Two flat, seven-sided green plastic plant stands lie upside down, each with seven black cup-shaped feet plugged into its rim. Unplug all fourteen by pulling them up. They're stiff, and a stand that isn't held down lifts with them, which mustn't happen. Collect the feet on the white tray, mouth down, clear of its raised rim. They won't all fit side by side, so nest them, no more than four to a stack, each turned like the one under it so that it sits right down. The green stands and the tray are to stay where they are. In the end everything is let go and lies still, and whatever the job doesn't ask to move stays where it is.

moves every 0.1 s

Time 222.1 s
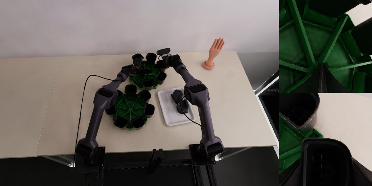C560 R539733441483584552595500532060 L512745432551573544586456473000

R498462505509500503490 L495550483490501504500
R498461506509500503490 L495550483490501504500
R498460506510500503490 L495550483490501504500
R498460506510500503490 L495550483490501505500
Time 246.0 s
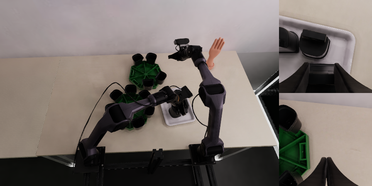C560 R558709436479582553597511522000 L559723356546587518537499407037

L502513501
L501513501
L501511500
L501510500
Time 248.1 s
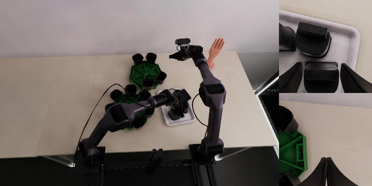C560 R562709437480582554597511520000 L558728356545587518537499407056

R534498512504508501500 L491456498
R537498511504508501500 L490467514503496498500
R536499509503508501500 L488481530504492498500
R537500508503508500500 L486490541505489498500
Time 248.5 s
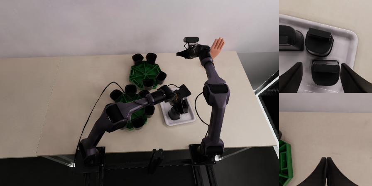C560 R574708441485579559599511512000 L556719359546586521540501408056

R527501506503506500500 L489492535504490498500
R527501505503506500500 L490494536505490497526
R530502505503507500500 L488496539506490497526
R535500506503508500500 L487496544506489497513
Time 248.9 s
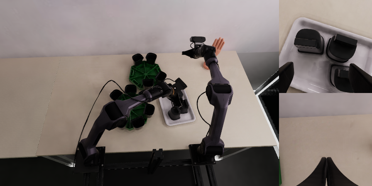C560 R584708443489577562599510505000 L552718371545584531549505413081

R527500504502506500500 L489497535504491498500
R509503505502502500500 L487497535504491497500
R491506506 L485496537505491497500
R482508508501498500500 L484495542507490496500
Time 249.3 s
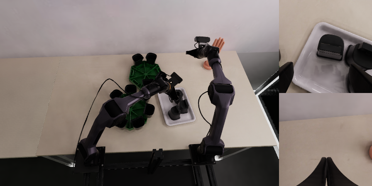C560 R590709444491577563599510501000 L549718380544582537556508417082

R482506506 L486497533505491498500
R475505504500496500500 L484497534505491498500
R469504502500494500500 L482496536505491497500
R462504502500493500500 L481494541506490496500
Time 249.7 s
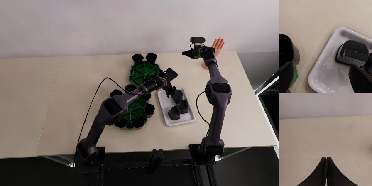C560 R584711445489577563599510505000 L544719391541579545563511423082

R469503501499495500500 L485494533505492497500
R468504499499495500500 L483494533505492497500
R467505497498494500500 L480494535506491497500
R464507496498494500500 L478492540507491496500
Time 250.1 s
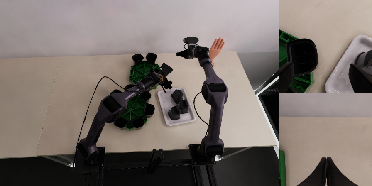C560 R573712445485577561599509512000 L537719402539575554571514430082

R471506497498495500500 L482493532506492497500
R470506496498495500500 L481493532506492496500
R469505495498494500500 L478492534506492496500
R465506494498494500500 L476492538507492496500
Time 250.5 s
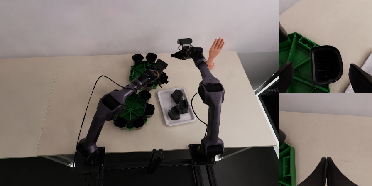C560 R564714445482579559598509518000 L531718413536570561576516437082

R472505495498495500500 L480493530505493497500
R470505493498495500500 L478493530506493497500
R469506492498495500500 L476492532507493496500
R466506492498494500500 L474491536508492496500
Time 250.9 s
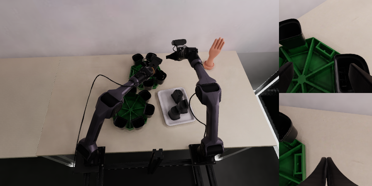C560 R555715443479579557597509523000 L524718422533566568581517444082

R474506493498495500500 L479493528506494497500
R473506493498495500500 L476494528506494497500
R471505492498495500500 L474492530507494496500
R468505491498494500500 L471490534508493495500
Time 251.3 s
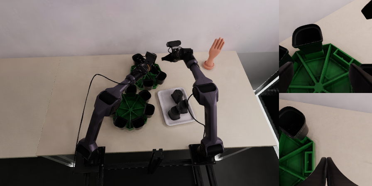C560 R548717441476580555595509528000 L517717431531560574585518450082

R474504492498495500500 L477492526506494496500
R474505491498495500500 L475492527506494497500
R473505490498495500500 L472491529507495496500
R470506489498494500500 L470489533509495495500
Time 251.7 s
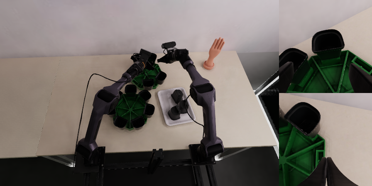C560 R541718439474581552594509533000 L509717440528555579588518456082

R476505491498496500500 L476490525507496496500
R475505490498495500500 L474490525507496496500
R474505489498495500500 L472490527508497495500
R471505488498495499500 L469488531510497494500
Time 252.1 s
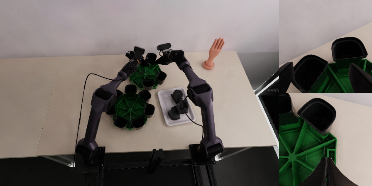C560 R534720437472582550592509538000 L500716448527548583590518460082

R478504491498496500500 L475490524508497496500
R476505489498496500500 L474489525509500494500
R474506488498495500500 L473488527511502492500
R474506488498495500500 L476487527511504492500
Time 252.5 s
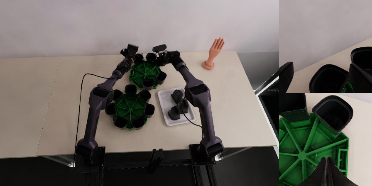C560 R527721434470583548590509542000 L492715456530538587591516461082

R471507486498495499500 L485488522511509491500
R468507484498494499500 L498489515510514490500
R469507485498494500500 L515493503507520490500
R473506486498495499500 L526496494504522491500
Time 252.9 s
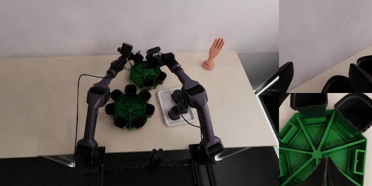C560 R518723430468584544588508548000 L491714460547526584585511449082

R480505489498496500500 L523502489501522492500
R485504492 L516505488498519493500
R490503494 L508506490497515495500
R492502495 L497505495497509497500
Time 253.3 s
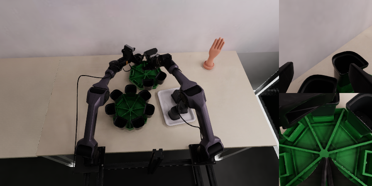C560 R515724429467584543586508550000 L498718456566523571573504431082

R493502495 L492504498498505498500
R493502496 L490502500498503498500
R493502496 L490501501498502498500
R493502496 L490501501498501499500
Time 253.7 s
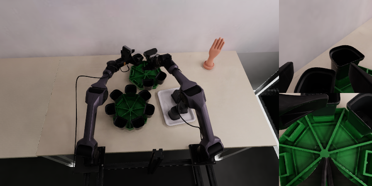C560 R515724429467584543586508550000 L496720455570525567569501427082

R493501496499499500500 L491501501498501499500
R494501496 L491501502
R495501496 L493500502
R497501498 L494498503
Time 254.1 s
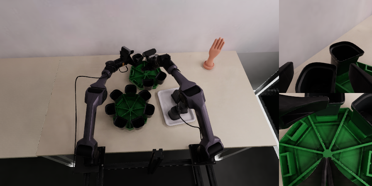C560 R513724428467584542586508551000 L495722454571526565567500426082

L495496503
L496496503
L496496503
L496496503
L496496503
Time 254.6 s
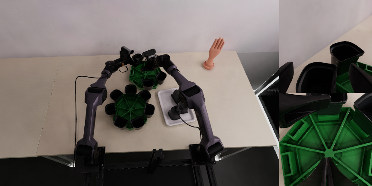C560 R512725427467585542586509551000 L495722454571526565568500426082

L496497503
L497497503
L499497502
hold
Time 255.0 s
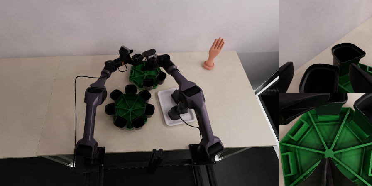C560 R512725427467585542586509551000 L494720455571525566568500427082

hold
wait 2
R500505501 L499506501
R499511503 L498512501
R497522506 L498521501
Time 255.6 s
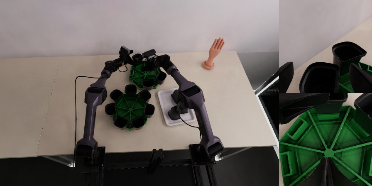C560 R512727428467585541586509551000 L494722455571525566568499427082

R494531509 L499527501
R493532511 L499527501
R492530510 L500525500
R492523509 L500518499
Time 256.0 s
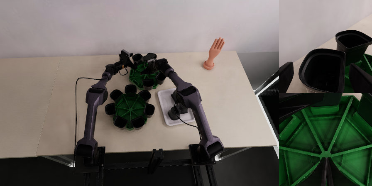C560 R512737430468586540586509550000 L493730455570526566569500427082

R493518508503500502500 L501513499
R493512506503500502500 L501506499
R493509505 L501503498
R494512503 L501500498
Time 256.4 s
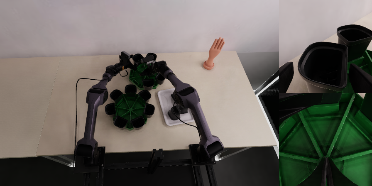C560 R511744432468585542587508549000 L493734456570526567569500428082

R495514503 L501499498
R496516501500499500500 L502499498
R498520499 L502499498
R501519493496498498500 L502500498500501499487
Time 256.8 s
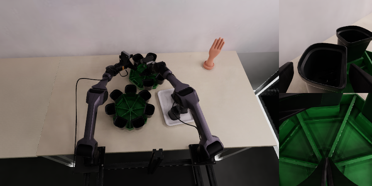C560 R510745433467584543587509549000 L493733455570525566569500427079

R504518488493498496500 L501501498500501500487
R504518487493499496500 L500501499500501500467
R503518488493499497500 L500501499500500500473
R502517489494499497500 L500501500500500500482
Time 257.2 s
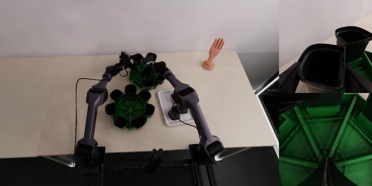C560 R510745433467584543586509550000 L494733455571525566568500427061

R503517489494499497500 L500501500499500500482
R502517490495499497500 L500501500499500500482
R502518490495499498500
R503516491495499498500
R505530488493499497500
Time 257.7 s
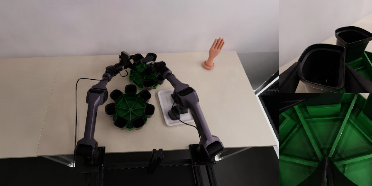C560 R510745432467585542586509550000 L494733455571525566568500427061

R508544485491499495500
R510552483489499495500
R509550483490499495500 L500487501502500499490
R509549483490499495500 L501477503504500498490
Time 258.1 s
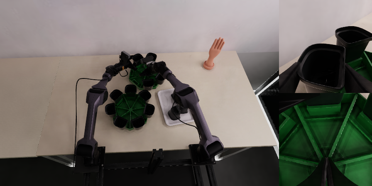C560 R510745432467585542586509550000 L494733455571525566568499427061

R508549483490499495500 L501475503504500498490
R508547484490499495500 L501476503504500498490
R508547484490499495500 L501477503504500498490
R509549483490499495500 L501477502505500498490
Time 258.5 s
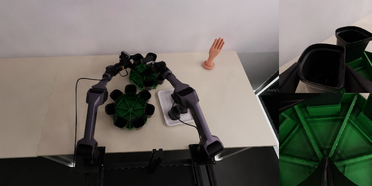C560 R510745433467585542586509550000 L494733455571525566568499427061

R509549483490499495500 L501477503505500498490
R509549483490499495500 L500469502506500497490
R508547483490499495500 L500464501507501496490
R508547483490499495500 L500461500507501495490
R508547483490499495500 L500462500507501495490
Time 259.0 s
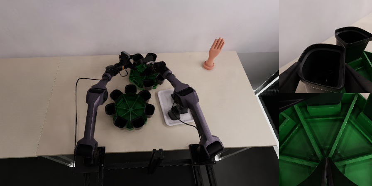C560 R510745433467585542586509550000 L493732455571525566568500427061

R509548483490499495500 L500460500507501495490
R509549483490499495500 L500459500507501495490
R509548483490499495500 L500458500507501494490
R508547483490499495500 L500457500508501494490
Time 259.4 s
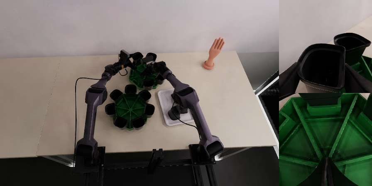C560 R510745433467584542586509550000 L493726455572520567568500427059

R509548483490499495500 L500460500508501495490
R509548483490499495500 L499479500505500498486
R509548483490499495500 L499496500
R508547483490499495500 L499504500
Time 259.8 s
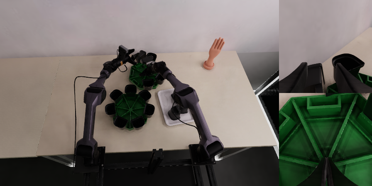C560 R510745433467584542586509550000 L493715455573513567568502426043

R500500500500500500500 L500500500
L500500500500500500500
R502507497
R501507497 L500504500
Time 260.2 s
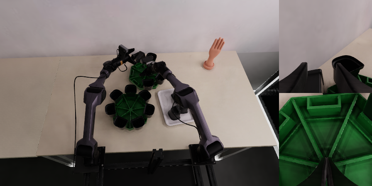C560 R510745433467584542586509550000 L493714455573512567568502426043

R501508497 L500505500
R501507497 L500505500
R502500497 L499509501498499501494
R502492497 L499513501496497501494
R503479495497500500500 L498519501493495500500
R503465493496500501500 L497526501490494500500
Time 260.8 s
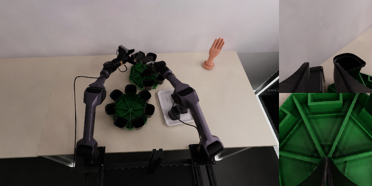C560 R511745430468587538586510551000 L492717456571515569569500428037

R503458495498501502500 L497525501490494500500
R504448494498502507540 L499524499491494500500
R503437493498503512540 L501525498490494500500
R504437492497503513540 L502524497491495500500
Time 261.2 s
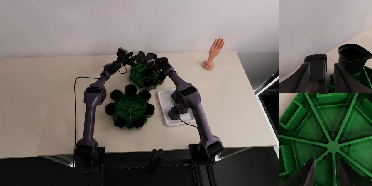C560 R512736424465589529586518549038 L491723456567521571574494433037

R505442486494503515540 L502524496491495500500
R505447480492503517540 L501525496490494500500
R504459487496502514533 L501519497492495500500
R503459487496502515517 L501517496493496500500
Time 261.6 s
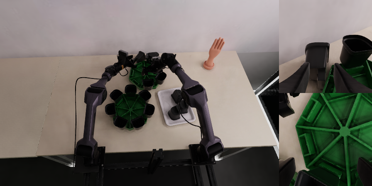C560 R513726417454587519584535542090 L490729455563527573577489437037

R503457483495503517506 L501516496494496500500
R504453478493504520500 L502515496494496500500
R504451478494505521500 L502514496495497500500
R505451479495506522500 L503511496496498500500
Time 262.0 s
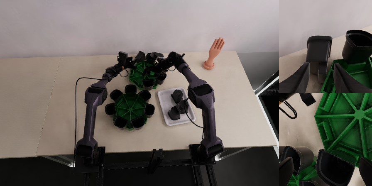C560 R514718408439579509577555532094 L489733454561530573579485441037

R505452480495507522500 L503509496496499500500
R506452481496507522500 L503507497497499501500
R506451483496508522500 L503507497
R508450484497509522500 L503507497
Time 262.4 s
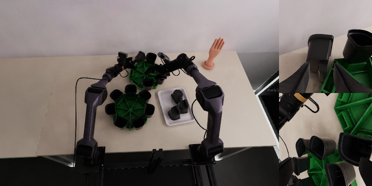C560 R515708399424565506565574518094 L489733454560531574580484442037

R509451485498510521500 L504507496
R507461492501508515500 L504507496
R507463495502507513500 L504507496
R507465496502507512500 L503505497
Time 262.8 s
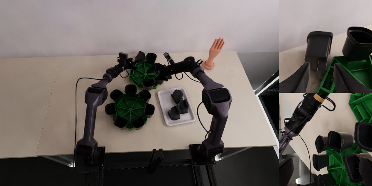C560 R517700394415552509553584508094 L490734453560532573580484442037

R508466496502507512500 L502502499
R508468497503506511500
R506473500505505507500
R506475501505504506500
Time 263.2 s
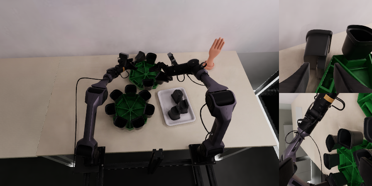C560 R518695392411545511545589503094 L490735453560533573580484442037

R505476501505504505500
R506475501505504506500
R506475501505504506500
R506475501505504506500
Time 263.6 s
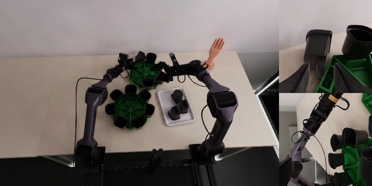C560 R519692391410541513541591501094 L490735453560533573580484442037

R506476501505504505500
R505479502505503504500
R505482503506502502500
R504483504506502502500
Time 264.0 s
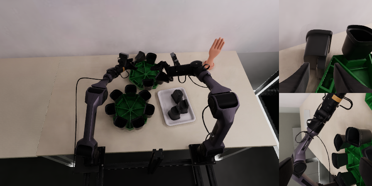C560 R519691390409538514539592500094 L490735453560533573580484442037

R504484504506502501500
R504484504506502501500
R504484504506502501500
R504487504505502501500
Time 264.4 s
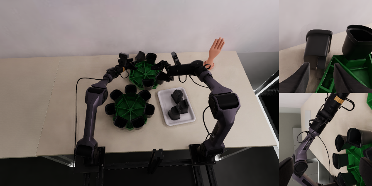C560 R520689390408537515538592503094 L490735453560533573580484442037

R502491504503502501500
R501495504
R501498503
R501499502
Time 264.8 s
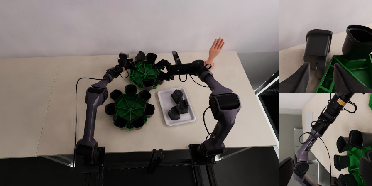C560 R520687390408537516538593504094 L490735453560533573580484442037

hold
hold
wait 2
L503503503501499499500
L506505506502499498500
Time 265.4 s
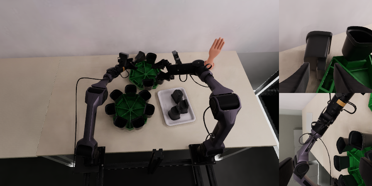C560 R520687391409537517538593504094 L490734454560532574580484442037

L509511509
L509518508
L508520507
L505516504
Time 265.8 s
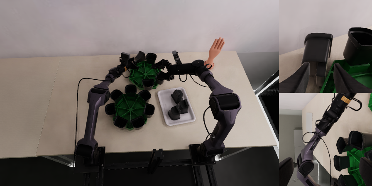C560 R520687391409537517538593504094 L493737457560529575580485442037

L504514504
L504513503
L504514503
L504515502
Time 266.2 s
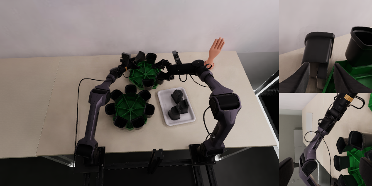C560 R520687391409537517538593504094 L494738458560529575580485442037

L504515503
L505515503
L504513501
L502511500
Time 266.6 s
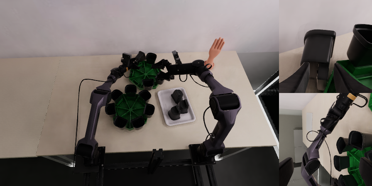C560 R520687391409537517538593504094 L495740459560529575580484442037

L501509499
L501508499
L501508499
L501508499
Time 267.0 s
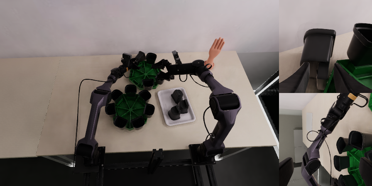C560 R520687391409537517538593504094 L495741459560530575580484442037

L500507499
L501504499
hold
hold
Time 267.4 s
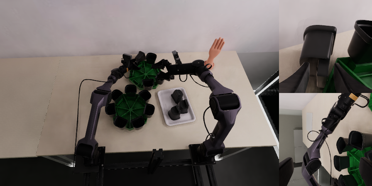C560 R520687391409537517538593504094 L495742459560530574580484442037

hold
hold
L499501500500500500464
L499501500500500500464
L499500500500500500479
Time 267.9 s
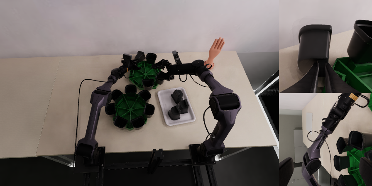C560 R520687391409537517538593504094 L495742459560530574580484442011

L499500500500500500490
L499501500500500500490
L499500500500500500490
L499495500
L499491500
L498481500
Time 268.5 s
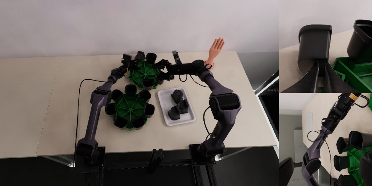C560 R520687391409537517538593504094 L495742459560531574580484442011

L498472500
L497460501
L497452501
L497464501
